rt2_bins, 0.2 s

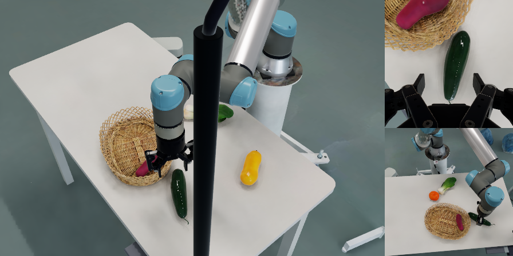R 503 547 107, 0 1 -100, -99 -10 0, 74. Camera 572 1229 1012, -13 -67 -73, -98 18 0

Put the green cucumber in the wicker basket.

0 126 130 122 128 128 123 39
